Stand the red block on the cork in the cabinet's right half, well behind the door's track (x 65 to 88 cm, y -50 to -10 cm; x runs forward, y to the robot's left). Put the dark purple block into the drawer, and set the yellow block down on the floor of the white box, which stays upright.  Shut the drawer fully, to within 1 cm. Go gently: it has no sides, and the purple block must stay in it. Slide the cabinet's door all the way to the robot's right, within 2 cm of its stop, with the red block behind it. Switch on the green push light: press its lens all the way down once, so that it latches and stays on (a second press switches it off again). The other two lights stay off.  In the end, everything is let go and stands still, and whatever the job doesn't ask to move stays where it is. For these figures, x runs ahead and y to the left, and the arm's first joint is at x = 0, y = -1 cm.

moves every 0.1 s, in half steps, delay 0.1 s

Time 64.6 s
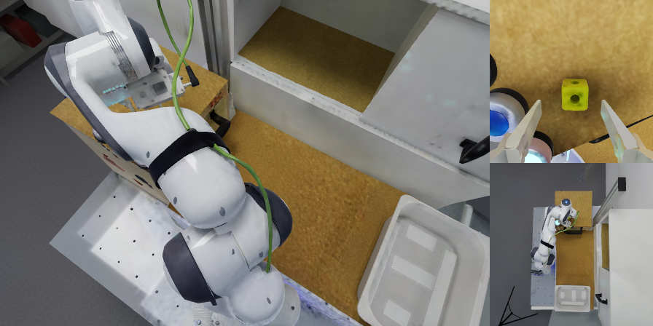C563 R429658371500600500586500551065e493610272

R502556496
R502562496
R501560497
R502550496
R502534496
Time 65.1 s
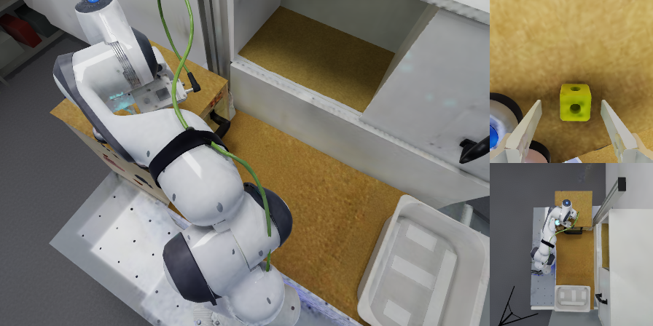C563 R429665370501600498585500552065e493610272

R501524495505504504500
R501514495505504504500
R501510495505504504500
R499506494505502504460
R499504494505502504460
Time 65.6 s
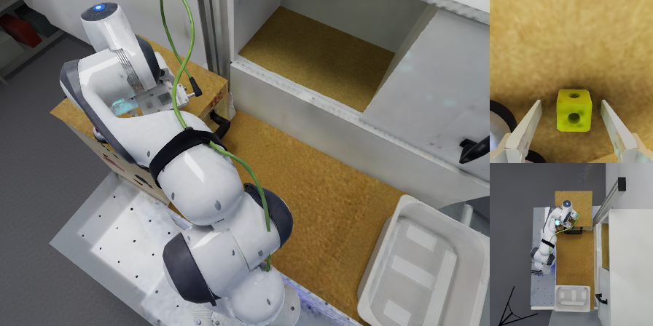C563 R430669371502600498585500552059e493610272

R497504495505502504460
R497504495505502504467
R500504496504502502467
R501504495503502501467
R499470498
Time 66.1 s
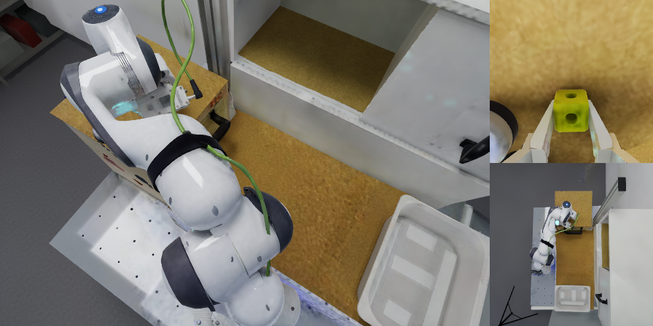C563 R429669370500600500586500551033e493609270

R497434502
R498436504
R498448504
R498470501
R498486501
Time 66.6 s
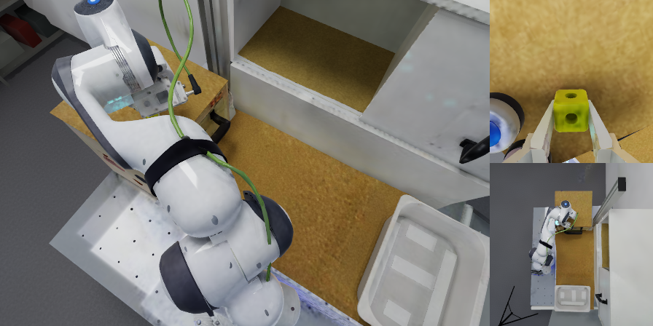C563 R429662370499600502586500551033e493609269

R498492501
R498492501
R498492504
R494494506
R493496509
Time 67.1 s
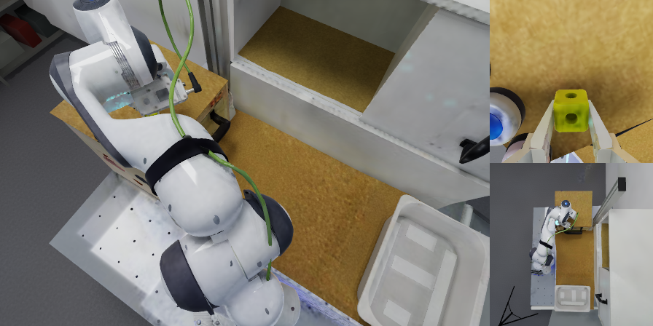C563 R430661370500600500586500551033e493609269

R494500506
R495500503
hold
hold
hold
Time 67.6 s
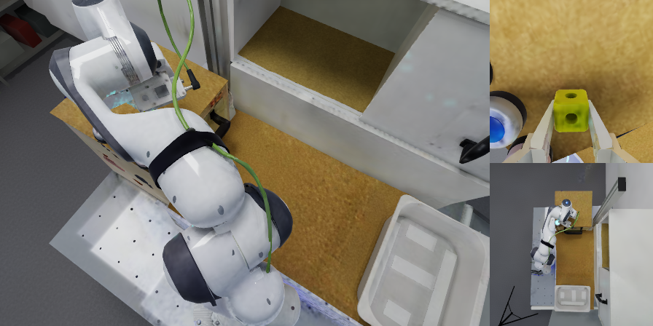C563 R429661371500600499586501551033e493610272

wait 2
R503500498
R503500498
R503500498
R503500498
R503500498
R533500489
R561500482
R588502473
R581502472
R585502467
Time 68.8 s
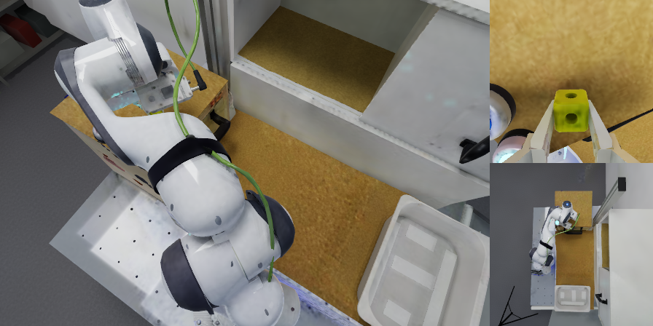C563 R435660370501600499586499550033e493609268

R586504465
R594506462
R576508468502496503490
R579508469503496505490
R580510466503496505490
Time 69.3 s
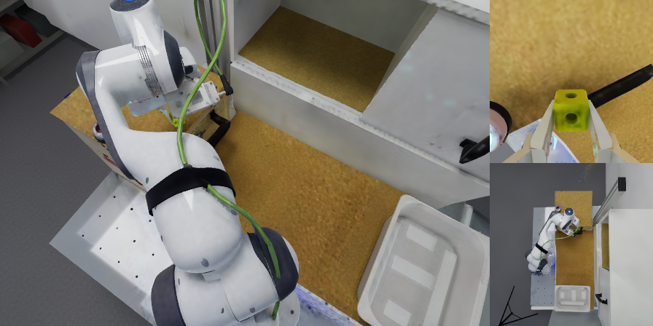C563 R451660365502600499586499550033e492607256

R587510466503496505490
R572508473503496505490
R572510473504496507490
R574514472504496507490
R582516469504496507490
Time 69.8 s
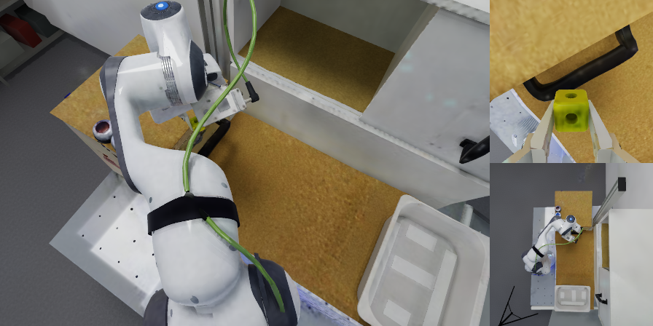C563 R466660360503600498586498551033e491607246

R566514474504496507490
R568516473504496507490
R570520472504496507490
R579522472506496506490
R566520477507496508490
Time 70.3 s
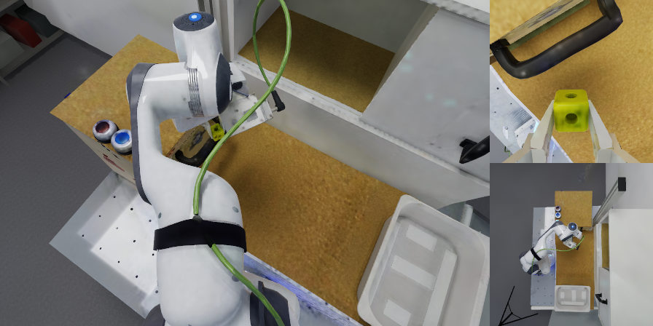C563 R480662355503600497586499551033e491608239

R568522478507496508490
R570522477509496507490
R576526475509496507490
R564522482508496505490
R568522480508494505490
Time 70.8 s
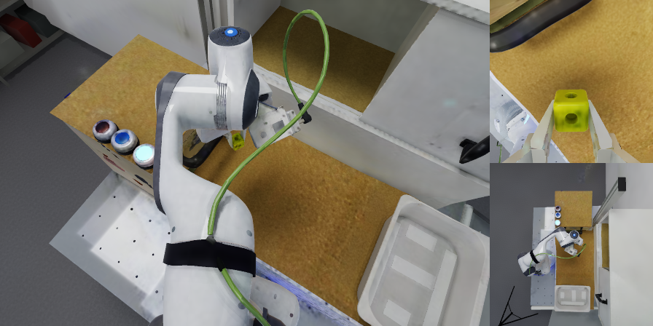C563 R494665349502600497586500551033e490609233

R572522480507494503490
R584524477508494502490
R572522485508496502490
R576522482507496500490
R579522480509494499490
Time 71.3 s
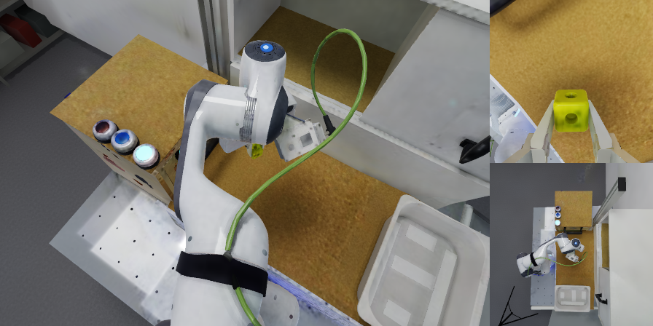C563 R507668344500600496586502551033e490610228

R589524477508494498490
R574520484509494499490
R576522482507494500490
R579522480507494500490
R589524477506494499490
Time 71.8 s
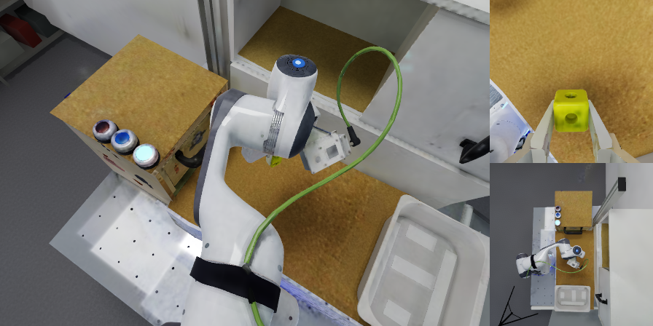C563 R521671338499600497586502551033e489611226

R574520484506496499490
R575520481508496498490
R576522480508494498490
R585524475508494498490
R572520480506494499490
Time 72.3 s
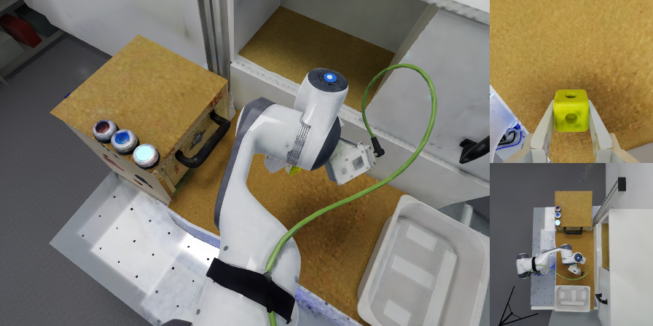C563 R535674333500600497586502551033e490611225

R574520476506494499490
R578520474506494499490
R585522470508494498490
R572520476508496498490
R572522473508496498490
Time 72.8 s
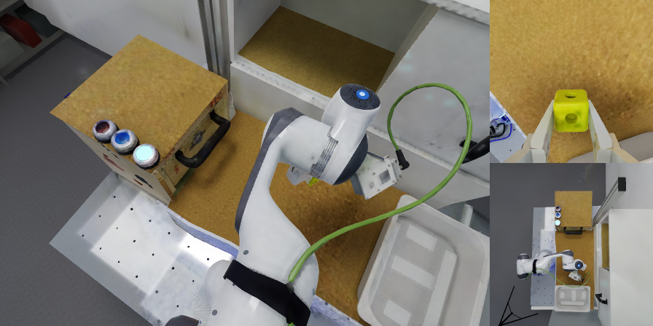C563 R549676326499600497586502552033e490611224

R573522470506494499490
R582524465506494499490
R570520472506494499490
R571522471506494499490
R575524469505494497490
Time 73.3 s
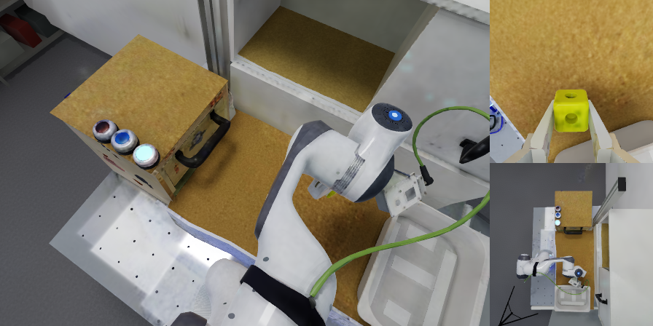C563 R561679319499600498585502552033e491611224

R582526462505494497490
R570524472505496497490
R572524468505496497490
R575526466503494498490
R584526461503494498490
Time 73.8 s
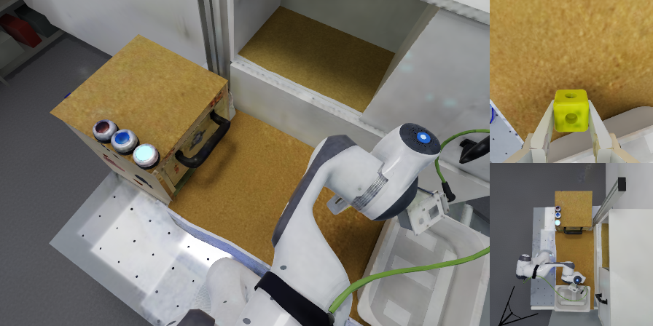C563 R572682310499600498585502552033e491611224

R573524470503494498490
R576524468503496498490
R578524467503494498490
R586524460503494498490
R576518468503494498490
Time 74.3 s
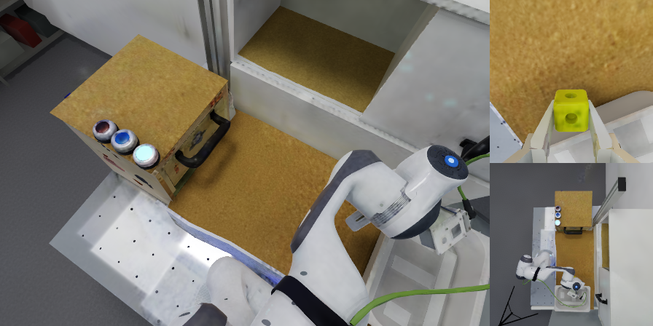C563 R584685301499600499585502553033e493611225

R580518466
R584516466502496496490
R593518461502496496490
R581516468
R584518466
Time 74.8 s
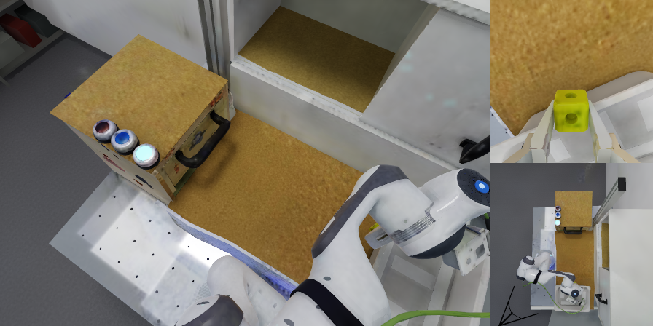C563 R595688292499600500585501553033e496610227

R588518464501494497490
R595520457500494496490
R584516466500496496490
R585522463
R587528462
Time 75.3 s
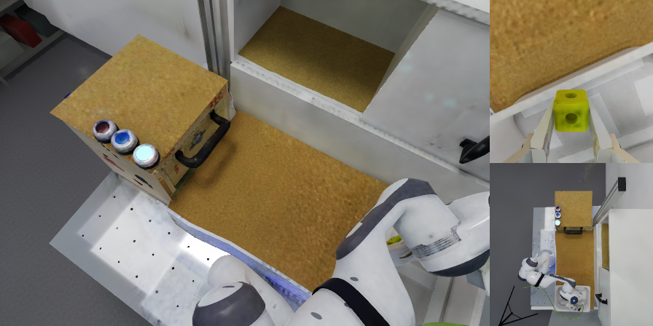C563 R606691283498600500585501553033e501608231

R594532455501494497490
R582528465
R578544470
R571558478
R570572481
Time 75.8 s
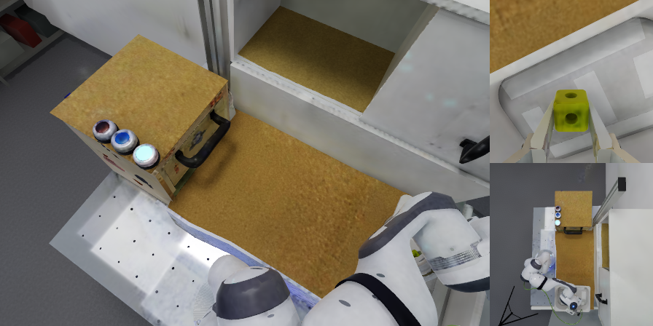C563 R618697275499600499584502554033e507608236

R559562486
R550572491
R543582498
R538588501504498495490
R529582501
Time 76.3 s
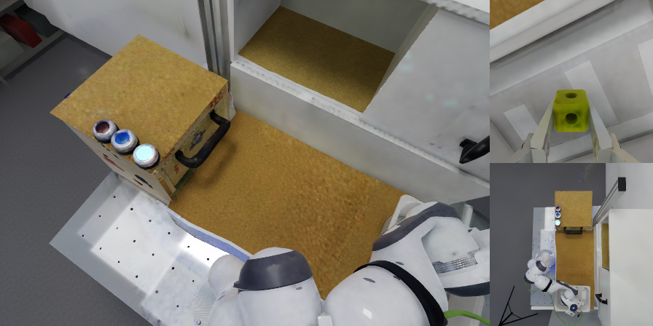C563 R624708271499600498584502555033e515607242

R524576502
R520564502505498497490
R520554502505498497490
R518546503505498497490
R518538503505498497490
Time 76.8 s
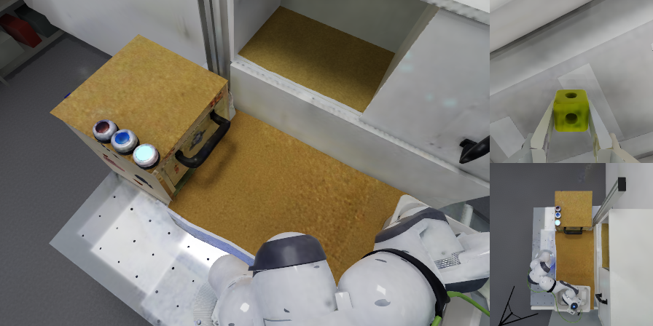C563 R626720270498600498584503555033e520608248

R516534504505498497490
R515526502506498494490
R515524502506498494490
R515526502506498494490
R513524502505498497490
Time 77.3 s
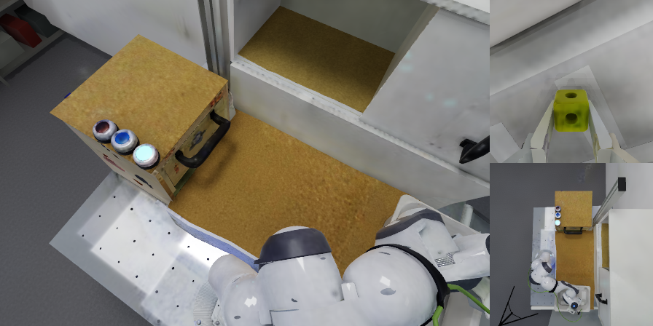C563 R627724270498600498584503555033e522608250

R513524502505498497490
R515522502504498495490
R515518502504498495490
R514514503504498495490
R514512503506500494490
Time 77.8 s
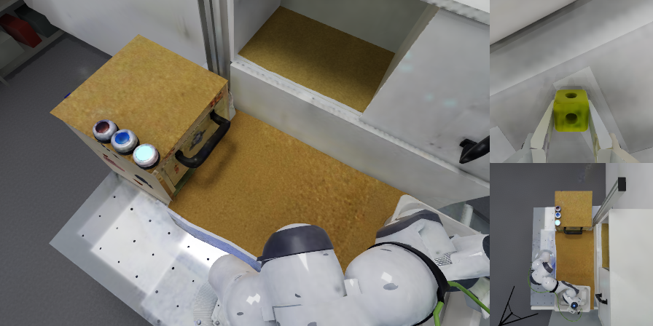C563 R627726270498600497583503555033e523609251

R514510503506500494490
R514510503507500496490
R510508501
R506506499
R504504500
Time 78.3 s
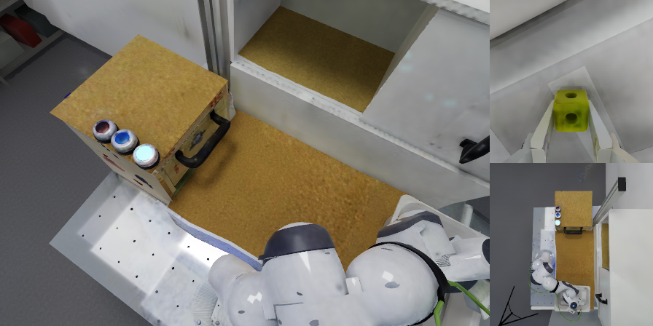C563 R628727271499600500584500555033e524609252

hold
hold
hold
R498502501498500501533
R498502501498500501533
R500502500498500501528
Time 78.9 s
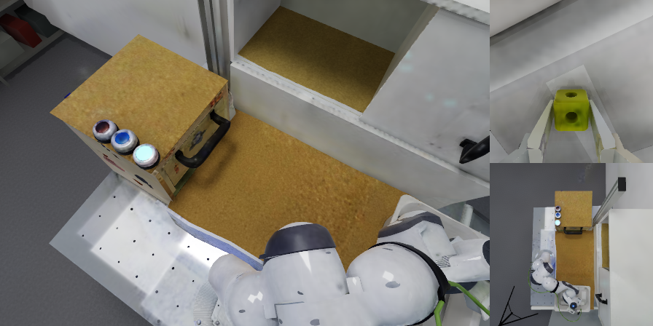C563 R628728270500600500583500555047e524609252

R501498502500500500508
R501496502
R499492503
R499492503
R499446503
R499400503
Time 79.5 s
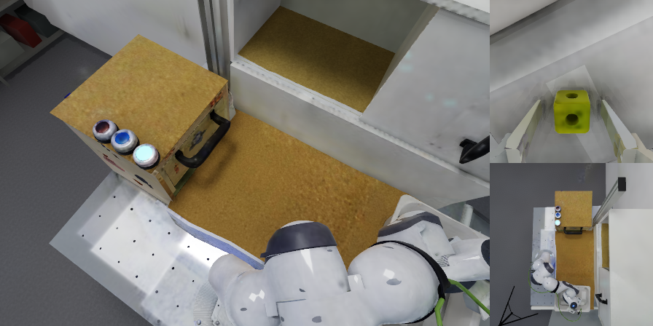C563 R629728270500600500583500555065e524609252

R491358505
R481332504
R461326509
R444332515
R436354518
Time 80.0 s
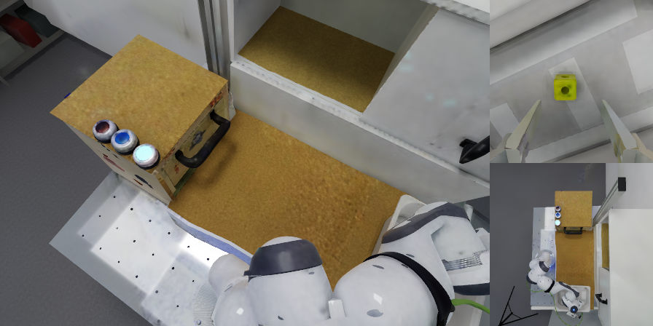C563 R629705273500600502583498556065e517608245

R432372520494502501500
R449418508494504501500
R464456498492504502500
R479484489492504502500
R485498486490504503500
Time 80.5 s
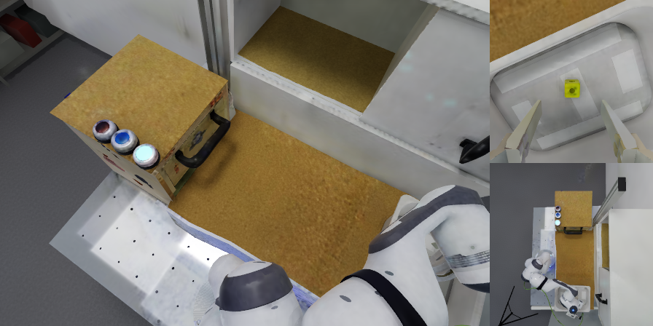C563 R622686277501600504582497557065e508607237

R487500487490504503500
R487500487492504502500
R490500492494504501500
R493498497
R495498499
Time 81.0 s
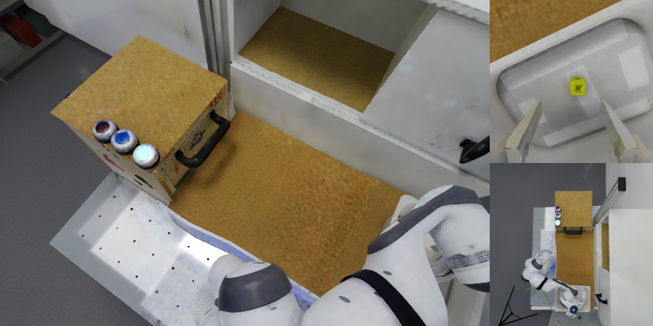C563 R620687276500600500583500555065e508607237

R496496500
R497496499
hold
hold
hold
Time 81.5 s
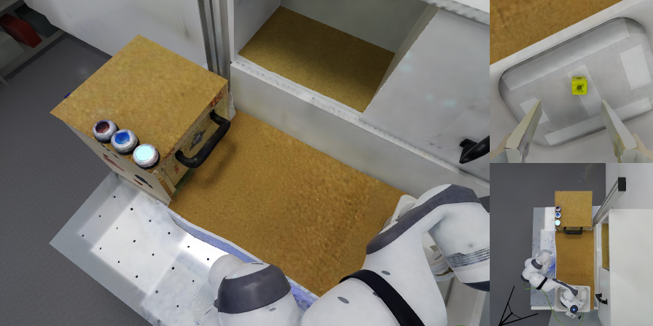C563 R620686276500600500584500555065e507607237

hold
hold
hold
hold
hold
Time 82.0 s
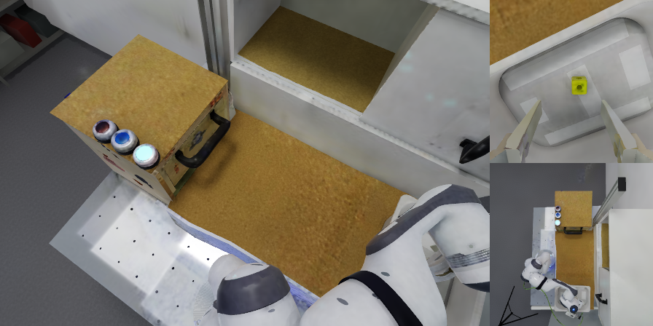C563 R620686276500600500584500555065e507607236

hold
hold
hold
hold
hold
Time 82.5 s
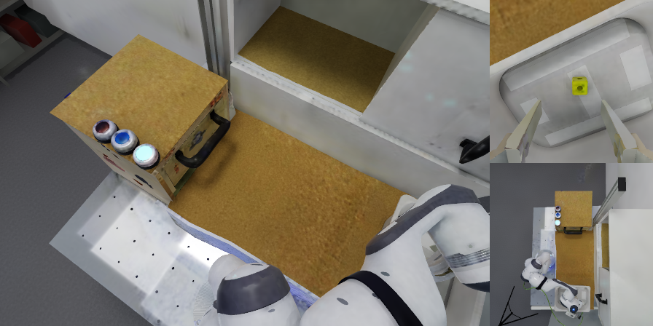C563 R620686276500600500584500555065e507607236

hold
hold
hold
hold
hold
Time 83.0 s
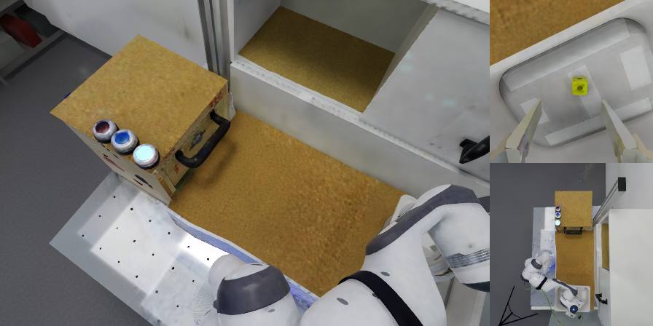C563 R620686276500600500584500555065e507607236

done
